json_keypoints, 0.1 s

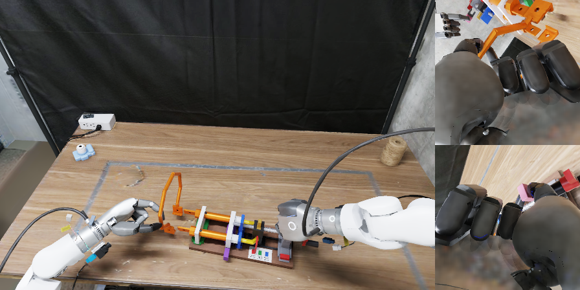R 414 -147 149, 82 -19 -55, -16 -98 10, 9, tips -66 -154 226, -66 -171 228, -31 -138 134, -12 -143 127, 7 -146 125. L 394 211 150, -15 -95 -28, 99 -15 -1, 8, tips -47 161 216, -48 179 217, -18 147 127, 0 152 117, 17 159 112. Camera -65 50 836, 75 2 -66, 4 -100 1
{"right": {"points": [315.8, -124.1, 214.3, 416.1, -132.3, 147.4, 411.4, -160.7, 150.2], "thumb": [-65.8, -154.0, 226.3], "index": [-66.1, -170.9, 227.6], "middle": [-30.7, -137.7, 134.5], "ring": [-12.2, -142.5, 127.0], "little": [6.9, -145.6, 124.9]}, "left": {"points": [412.1, 325.1, 183.6, 408.1, 209.3, 149.5, 380.1, 213.6, 149.8], "thumb": [-46.9, 161.3, 216.0], "index": [-48.2, 178.6, 217.3], "middle": [-17.9, 146.8, 126.6], "ring": [-0.2, 152.4, 117.1], "little": [17.2, 159.0, 111.9]}}

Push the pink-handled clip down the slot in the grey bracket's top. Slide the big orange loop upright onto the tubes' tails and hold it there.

{"right": {"points": [314.6, -124.9, 212.4, 413.7, -137.5, 145.2, 410.2, -157.1, 146.7], "index": [-66.0, -170.8, 227.5]}, "left": {"points": [412.0, 325.0, 183.6, 403.9, 209.8, 149.5, 384.2, 212.9, 149.7], "thumb": [-47.2, 160.8, 216.3], "index": [-48.2, 178.7, 217.3], "ring": [-0.3, 152.5, 117.0]}}
